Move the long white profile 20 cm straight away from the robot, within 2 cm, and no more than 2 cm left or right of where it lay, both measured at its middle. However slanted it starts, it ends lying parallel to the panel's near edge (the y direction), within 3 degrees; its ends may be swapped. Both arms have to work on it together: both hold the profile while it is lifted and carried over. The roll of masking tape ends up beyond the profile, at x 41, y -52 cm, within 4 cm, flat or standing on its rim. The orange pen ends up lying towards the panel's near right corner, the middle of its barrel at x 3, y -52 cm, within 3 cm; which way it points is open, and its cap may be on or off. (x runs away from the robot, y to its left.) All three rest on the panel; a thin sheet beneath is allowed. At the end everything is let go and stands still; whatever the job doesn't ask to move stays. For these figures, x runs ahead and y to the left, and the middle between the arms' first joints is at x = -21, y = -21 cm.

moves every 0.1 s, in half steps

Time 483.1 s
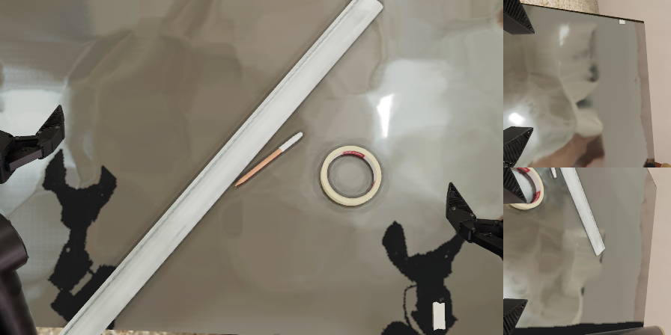C576 R587721309477557579596500528103e579712188 L423721337522557579596500473103e434717221

R478510498496490498487
R458522497492480497487
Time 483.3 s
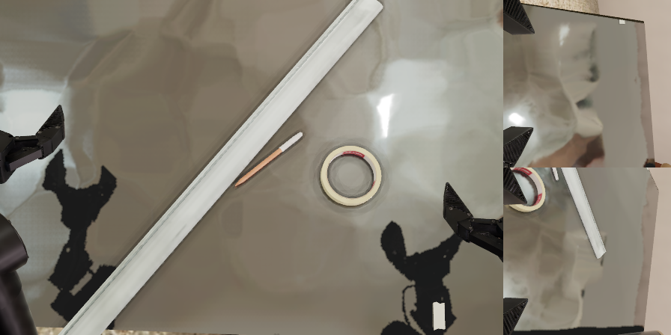C576 R584722309474559577595500532099e582711188 L423721337522557579596500473103e434717221

R418544492484462493475
R389558488479450490481
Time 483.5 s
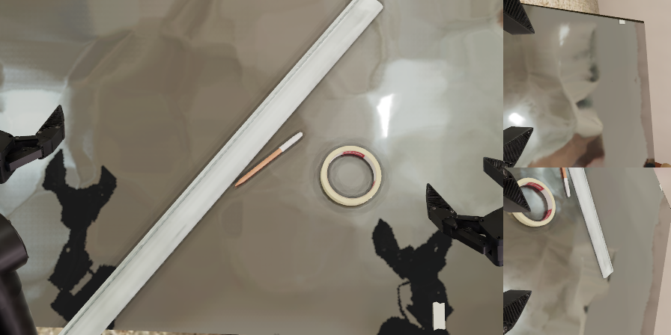C576 R575726308465564568589500545085e588709189 L423721337522557579596500473103e434717221

R373564487477444486475
R372564489477442484483e594472581
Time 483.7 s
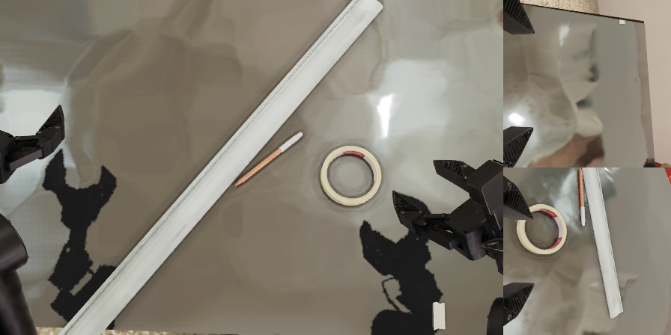C576 R566732307458570559581500558075e595707193 L423721337522557579596500473103e434717221

R376562489481442483476
R386558492485446481482
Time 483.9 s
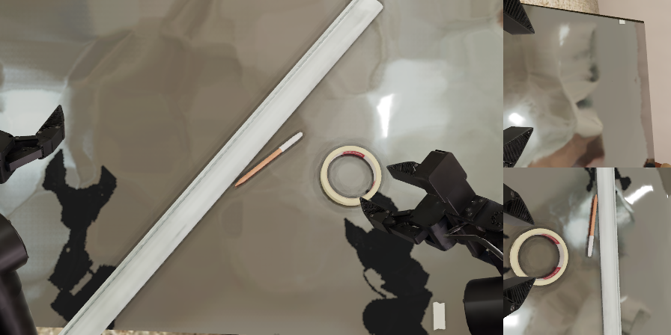C576 R553738305452576544568501574062e604704203 L423721337522557579596500473103e434717221

R414542494489460485485
R444524498495474490492
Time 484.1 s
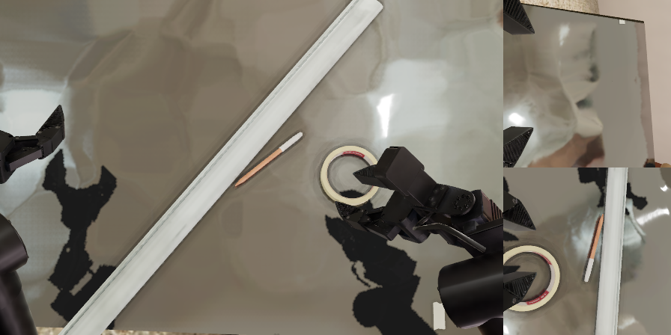C576 R542744304450581531554500584049e608703214 L423721337522557579596500473103e434717221

R474510502498488494500
R490502499
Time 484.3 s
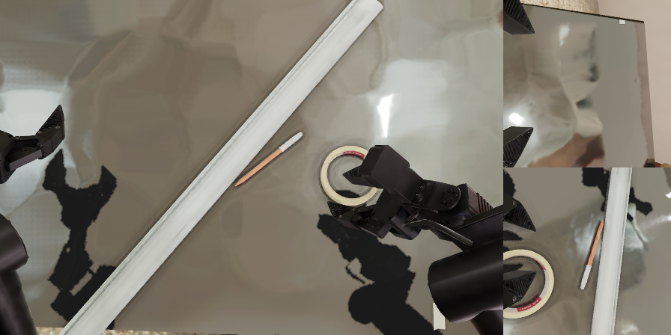C576 R540745304451582529551500586047e608702217 L423721337522557579596500473103e434717221

hold
hold
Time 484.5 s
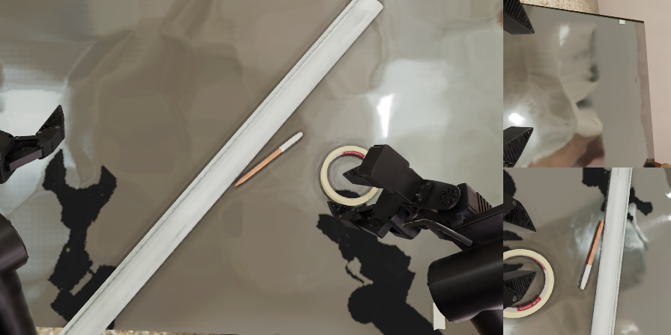C576 R540745304451582529551500586047e608702217 L423721337522557579596500473103e434717221

hold
R500518500
R500536500
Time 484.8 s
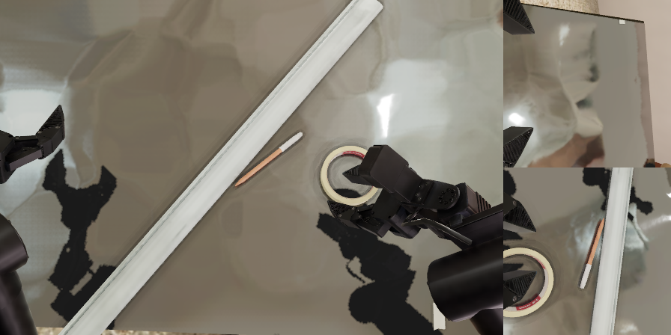C576 R540745305451582530551499586047e608702217 L423721337522557579596500473103e434717221

R500550498498500500495
R500552496498500502495
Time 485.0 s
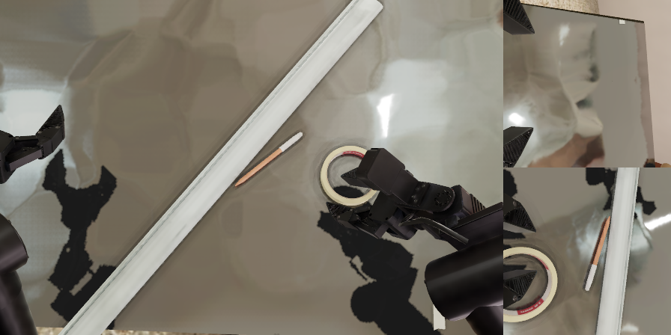C576 R540751305451582529551500586045e607703215 L423721337522557579596500473103e434717221

R500538496500500500491
R500526496498500500493
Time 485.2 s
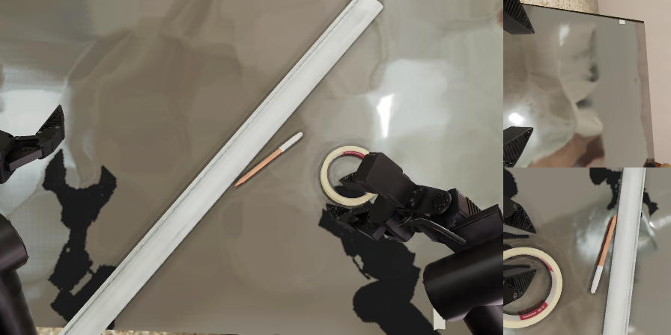C576 R541755305451582529551500586040e606703213 L423721337522557579596500473103e434717221

R500512498500500500460
R498506498500500500462
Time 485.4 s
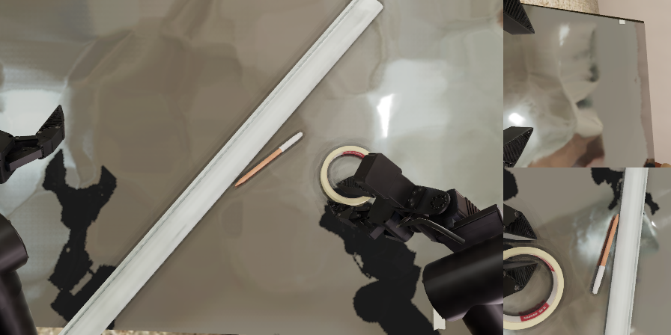C576 R541756305451582529551500586020e606703213 L423721337522557579596500473103e434717221

R498502498500500502473
R498500500500500502489
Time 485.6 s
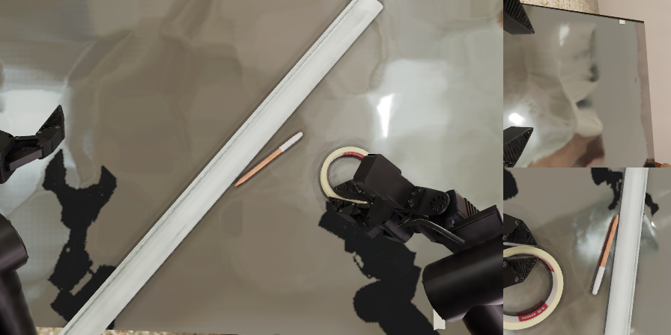C576 R540756304451582529550500586012e606704213 L423721337522557579596500473103e434717221

R500500500500500500489
R500500500500500500489
R500488500
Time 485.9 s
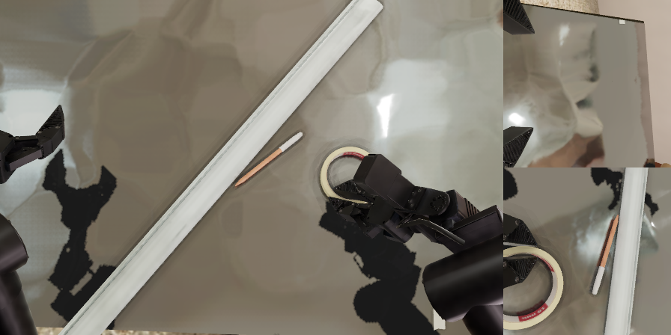C576 R540756304451582529550500586012e606704213 L423721337522557579596500473103e434717221

R500478500
R500464502
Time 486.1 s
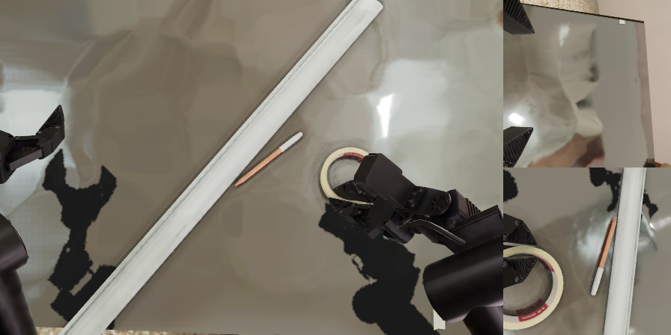C576 R540754304451582529551500586012e606703213 L423721337522557579596500473103e434717221

R500456504
R500470506
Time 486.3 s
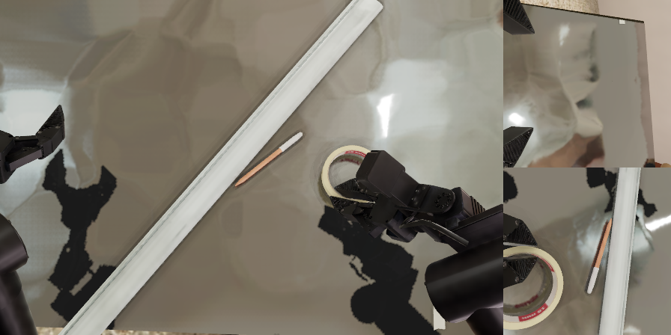C576 R540750304451582528551501586012e607703214 L423721337522557579596500473103e434717221

R500486506
hold
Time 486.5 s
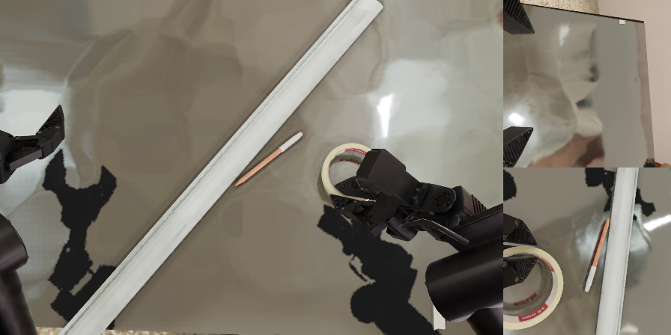C576 R540749304451582529551500586012e607703215 L423721337522557579596500473103e434717221

hold
hold
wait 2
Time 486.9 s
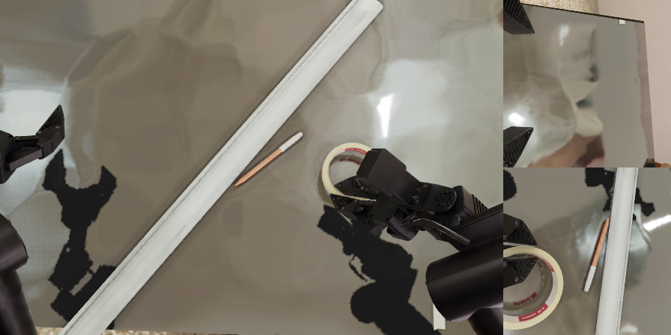C576 R540749304451582529550500586012e607703215 L423721337522557579596500473103e434717221

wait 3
R513496519
R525492536
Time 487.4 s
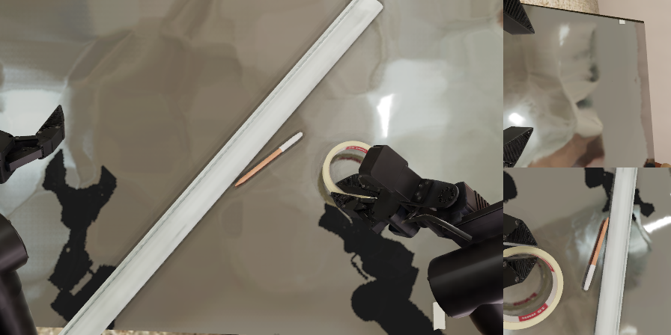C576 R541748305450582528550501587012e608702216 L423721337522557579596500473103e434717221

R553486574
R567482599
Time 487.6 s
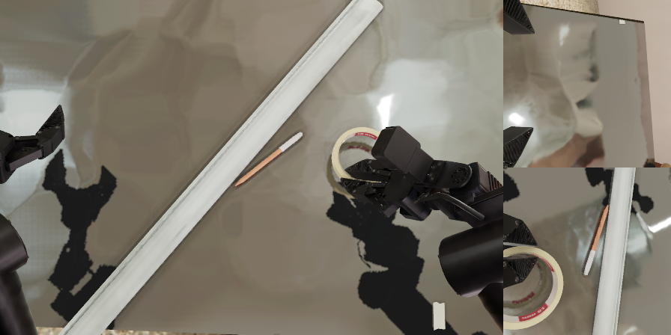C576 R545748311450582528549501587012e609701220 L423721337522557579596500473103e434717221

R581484620
R581488622
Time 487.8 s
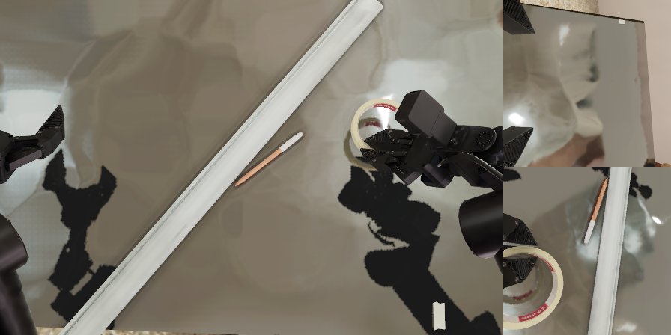C576 R555746326450582529550500587012e610698229 L423721337522557579596500473103e434717221

R580494618
R578498614
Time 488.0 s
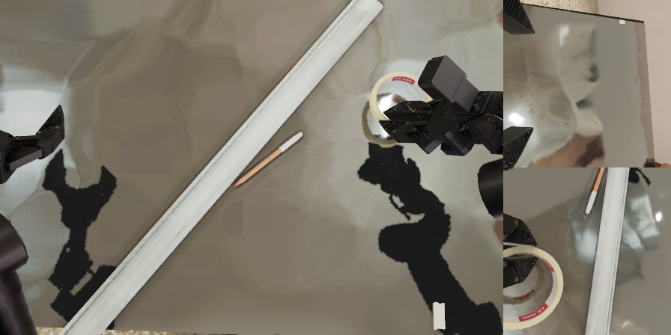C576 R563745337450582529550500587012e610695237 L423721337522557579596500473103e434717221

R570500605
R563500597
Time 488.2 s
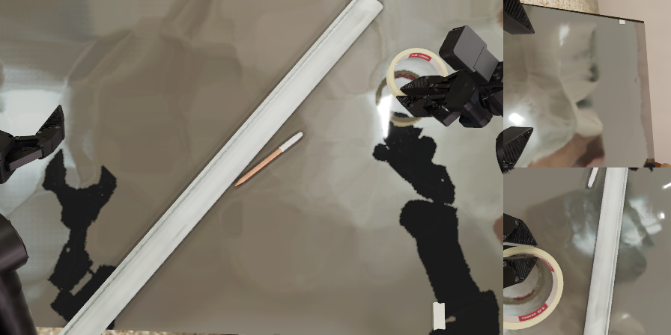C576 R570746347450582529550500586012e609692245 L423721337522557579596500473103e434717221

R550512580
R541524567
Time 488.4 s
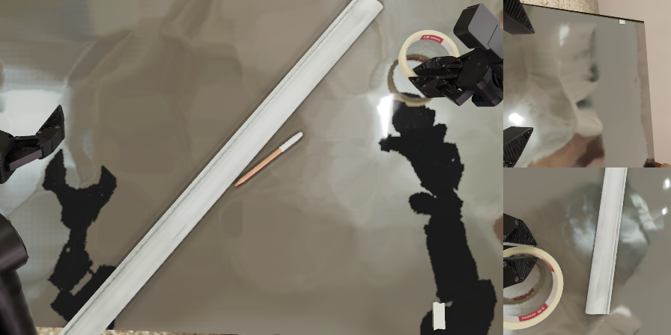C576 R575747355450582529550500586012e606690251 L423721337522557579596500473103e434717221

R523538540
R511544519
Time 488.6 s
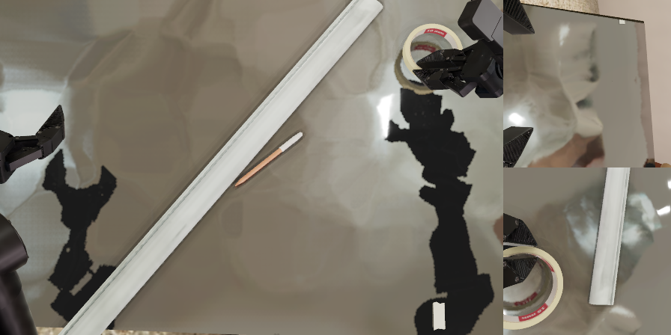C576 R578751359450582529551500586012e604689255 L423721337522557579596500473103e434717221

R502538506
R500528500
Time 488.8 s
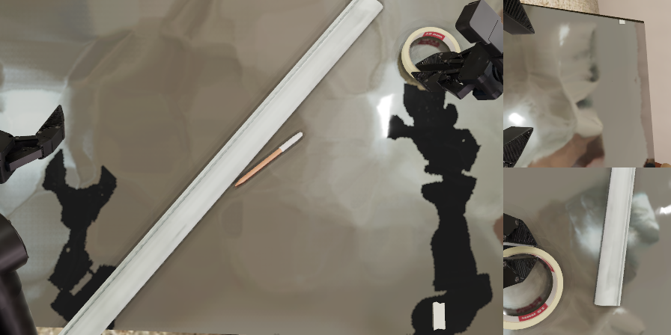C576 R578754359450582529551500586012e603689255 L423721337522557579596500473103e434717221

R498514500500502500525
R498506500500502498525
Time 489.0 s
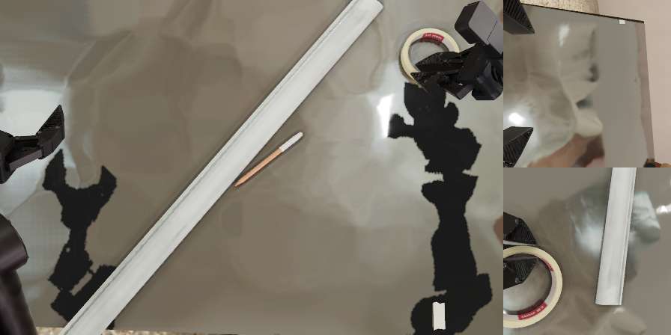C576 R578755359451582530551500586021e603689256 L423721337522557579596500473103e434717221

R498504498498500500521
R498506498498500500509
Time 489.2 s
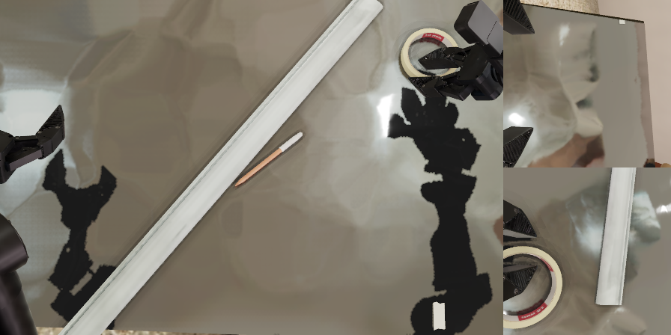C576 R578755359451582529552500586035e602689256 L423721337522557579596500473103e434717221

R498504498
R498504500
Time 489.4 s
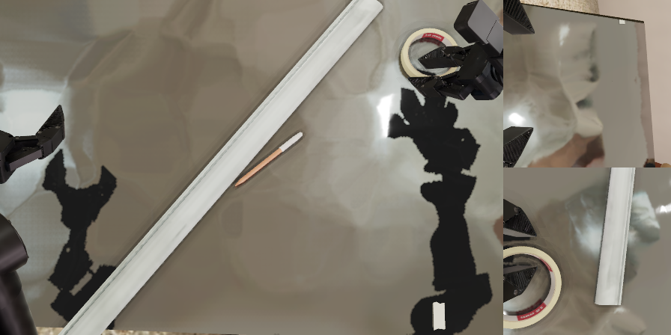C576 R578754359450582529551500586036e602689256 L423721337522557579596500473103e434717221

R500506498
R500504498
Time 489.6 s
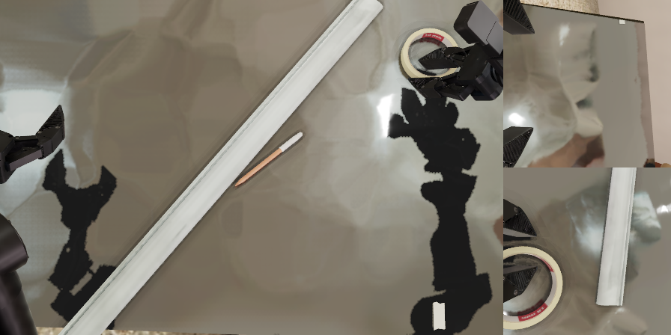C576 R578755359451582529552500586036e602689256 L423721337522557579596500473103e434717221

hold
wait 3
R500480500
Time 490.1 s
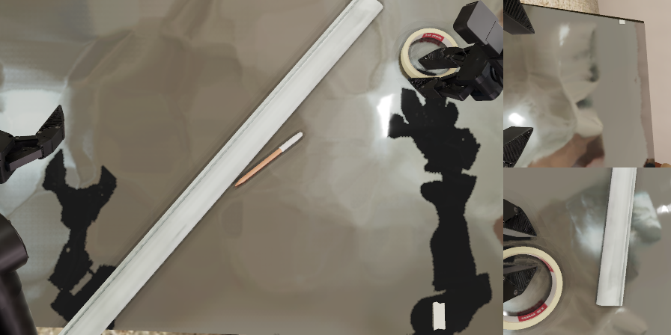C576 R578755359451582529551500586036e602689256 L423721337522557579596500473103e434717221

R498460500500498500500
R475440484500476496500
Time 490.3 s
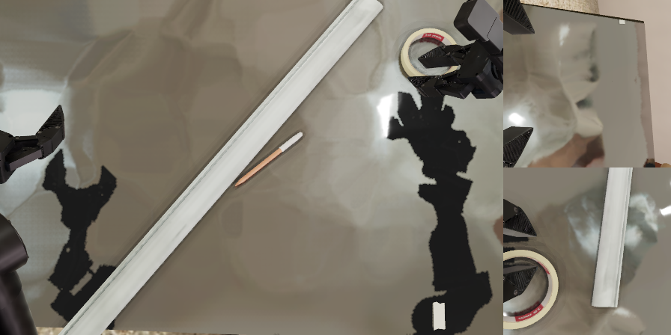C576 R576750358450582526548501588036e603688256 L423721337522557579596500473103e434717221

R452426470499458492500
R423454460499448488500
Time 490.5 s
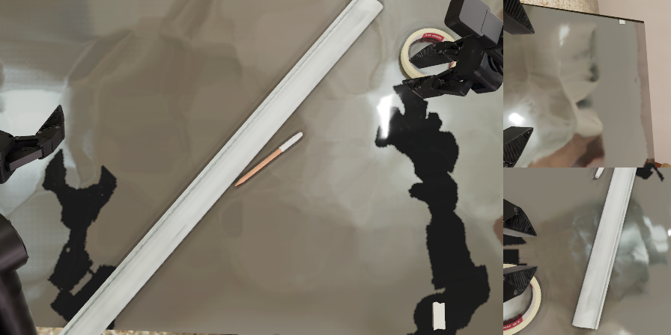C576 R572745355449584520537501593036e605686257 L423721337522557579596500473103e434717221

R405488451499446488500
R396508440499444488496
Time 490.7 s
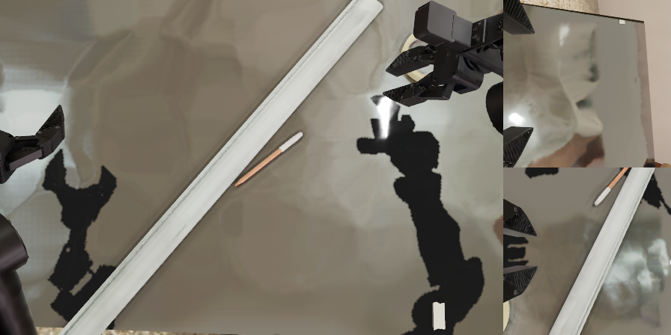C576 R563744350450586509518500598036e604686258 L423721337522557579596500473103e434717221

R396506440499444488500
R396504440501444488494
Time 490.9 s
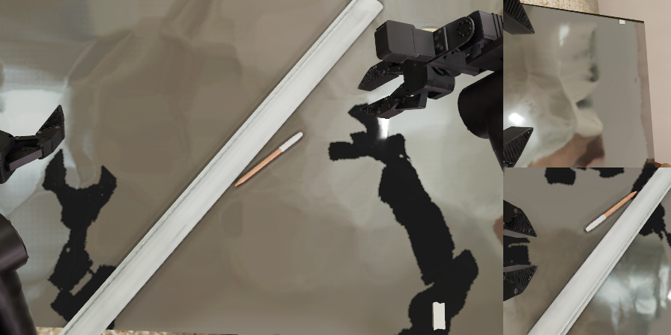C576 R550745342454589497493500600033e600686260 L423721337522557579596500473103e434717221

R396504442503444490500
R396506442503444490495
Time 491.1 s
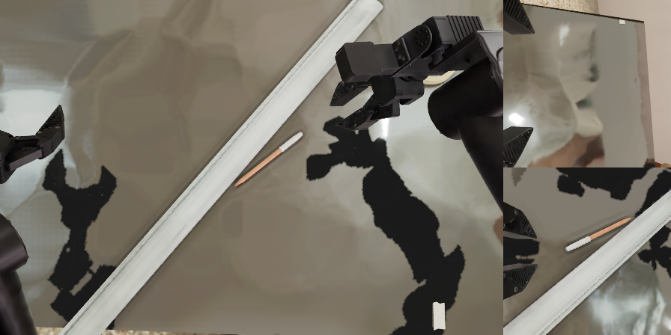C576 R539746335459591488473500596030e597687263 L423721337522557579596500473103e434717221

R398506442505444488500
R402504445505448490495e465484534
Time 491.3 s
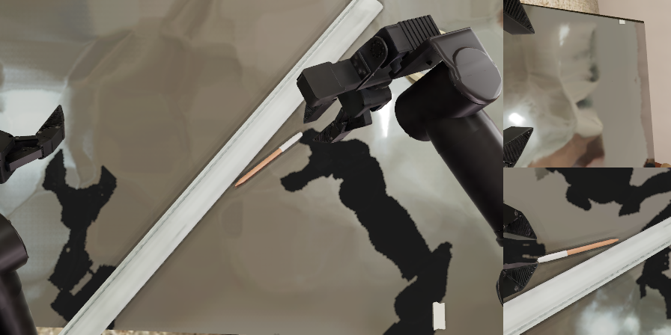C576 R531746331464592484458500591029e593687265 L423721337522557579596500473103e434717221

R407504449505452492500e467480534
R438502465505464492500
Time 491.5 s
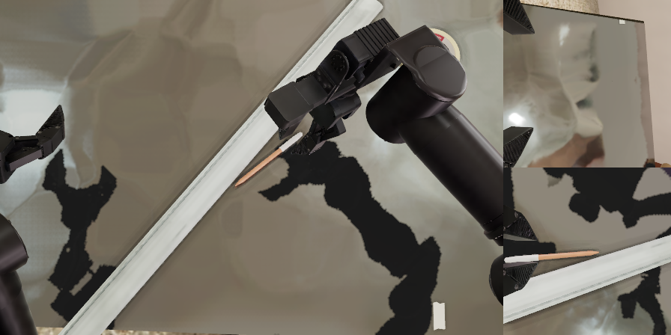C576 R520747324471593479441500581026e589685268 L423721337522557579596500473103e434717221

R456500477504478496500
R483500491502490498500
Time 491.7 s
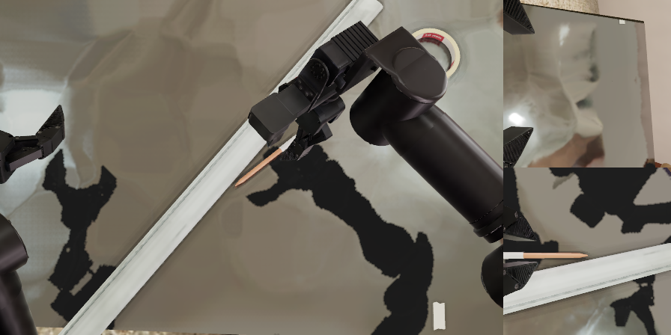C576 R517747323473594478437500577026e587685269 L423721337522557579596500473103e434717221

R494498498e502490506
Re504490506
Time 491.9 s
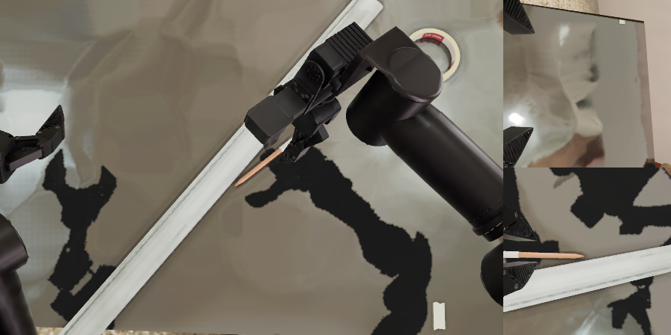C576 R515747322474594478435500576026e587684270 L423721337522557579596500473103e434717221

R504498502
hold
